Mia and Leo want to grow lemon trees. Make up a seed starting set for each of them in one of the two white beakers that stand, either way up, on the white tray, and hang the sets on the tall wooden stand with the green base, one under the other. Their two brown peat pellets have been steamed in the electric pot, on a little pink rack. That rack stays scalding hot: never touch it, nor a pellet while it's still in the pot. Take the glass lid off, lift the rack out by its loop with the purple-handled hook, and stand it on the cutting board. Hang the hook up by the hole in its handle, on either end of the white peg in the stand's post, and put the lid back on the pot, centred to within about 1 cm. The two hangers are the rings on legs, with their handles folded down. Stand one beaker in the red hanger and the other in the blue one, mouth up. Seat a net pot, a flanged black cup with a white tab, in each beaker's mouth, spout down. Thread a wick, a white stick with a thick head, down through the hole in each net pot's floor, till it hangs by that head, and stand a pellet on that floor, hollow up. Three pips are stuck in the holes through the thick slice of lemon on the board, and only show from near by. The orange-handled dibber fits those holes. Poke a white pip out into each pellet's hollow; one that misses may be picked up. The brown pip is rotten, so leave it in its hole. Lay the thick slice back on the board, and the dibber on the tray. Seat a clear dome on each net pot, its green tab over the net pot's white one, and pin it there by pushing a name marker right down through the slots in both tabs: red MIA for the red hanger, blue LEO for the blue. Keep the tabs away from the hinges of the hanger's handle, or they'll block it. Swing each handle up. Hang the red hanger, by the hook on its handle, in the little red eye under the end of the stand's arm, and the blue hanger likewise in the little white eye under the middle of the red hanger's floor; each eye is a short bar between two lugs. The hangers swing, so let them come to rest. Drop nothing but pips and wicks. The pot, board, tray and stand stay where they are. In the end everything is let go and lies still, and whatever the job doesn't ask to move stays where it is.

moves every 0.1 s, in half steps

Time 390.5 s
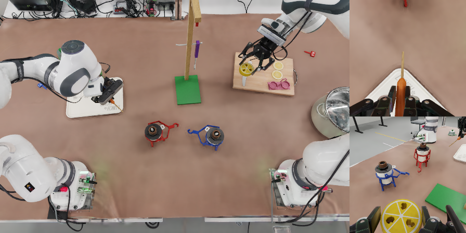C569 R577705387440555442432501573065e641609325 L419723359506600496440500420015e363593275

R560546545500490506490 L492516520488484482490
R562550547498490506490 L490516524490482482490
R566558547498490506490 L490516524490480480490
R572564551500490506490 L488518528488478478490
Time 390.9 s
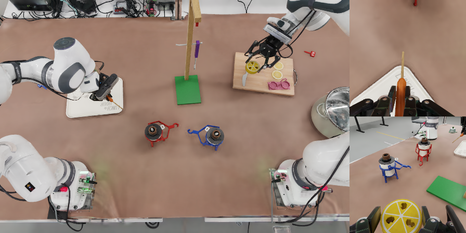C569 R586710393440555442431502572065e644613331 L416726362514599493450500413015e364593279

R560556545500490506490 L490514524490484482490
R560562543500490506490 L490516526492482482490
R562570543500490506490 L492518528492480480490
R568578547500490506490 L488520530492478478490
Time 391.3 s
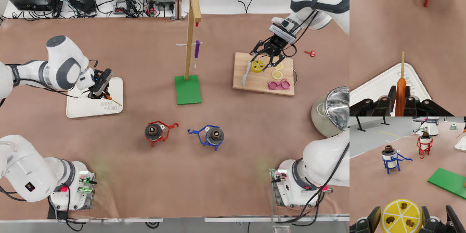C569 R595716398441555441431502572065e647619336 L412729366521597491461500408015e366593282

R556568539500492506490 L490516526494484480490
R554576537500492508490 L488516528496482480490
R552584534500490506490 L490516530496480480490
R556594537500490506490 L488518532496476478490
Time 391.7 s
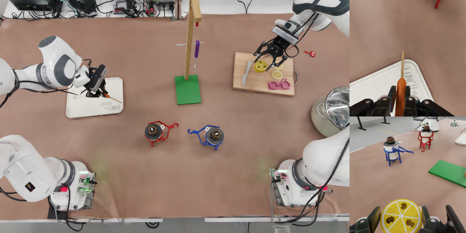C569 R602724403441555441430502572065e650626341 L409732370530595491472500404015e367594286

R544582530500490506490 L492514528496482482490
R540590528498492506490 L486518532498480478490
R540598524500490506490 L484520540498474476490
R534592520500490506490 L484520536498476476490
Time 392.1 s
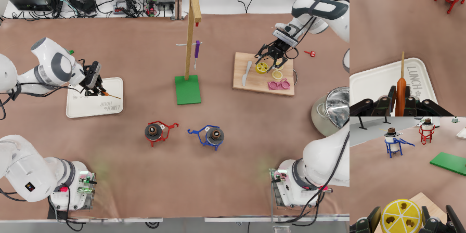C569 R608733407441555441430502571065e653634346 L405735374539592494485500401015e370594291

R528592516500492506490 L476526544500472476490
R524592514500492506490 L472528550500466472490
R518590508500492504490 L467532556502462468490
R514588506502492504490 L463534558502460468490
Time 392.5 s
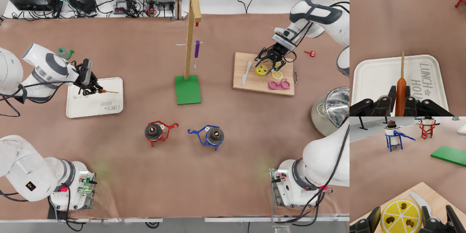C569 R610742408441554440430502571065e654641350 L400740380550587502505500400015e374596298

R508572504502492504490 L463534560504460466490
R506556504504492502490 L465532564508460466490
R506544504504492502490 L467530564510460468490
R506538504504492502490 L469528562512462470490
